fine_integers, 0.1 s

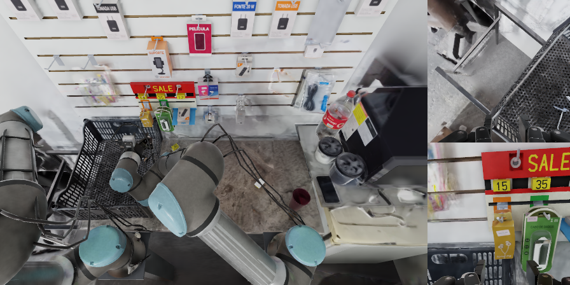R 483 303 304, 92 3 -39, 2 -100 -4, 54. L 271 678 421, 7 6 -100, 64 -77 0, 37. Camera -128 -32 1162, 55 0 -83, 0 -100 0
48268,30290,30420,-25799,121,-17148,5388,27093,67817,42061,-29247,-10584,-1312,3669

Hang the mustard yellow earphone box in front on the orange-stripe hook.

done
